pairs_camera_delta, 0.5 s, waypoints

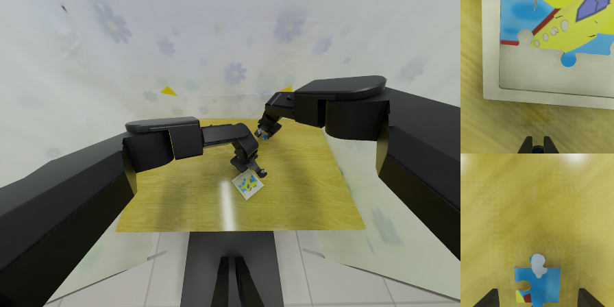R 195 -103 711, 0 49 87, -68 -64 36, 45. L 56 65 595, -1 51 86, -72 59 -36, 6. Base. Camera 596, 1 -49 -87

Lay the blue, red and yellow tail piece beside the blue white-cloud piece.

R: position x=+0 y=+0 z=+0 rotation rx=+0.0 ry=+0.1 rz=+0.0 grip=+1 | L: position x=-146 y=-112 z=+65 rotation rx=+0.7 ry=+9.8 rz=+12.7 grip=-3 | base forward=+0 left=+0 turn_left=+0.0
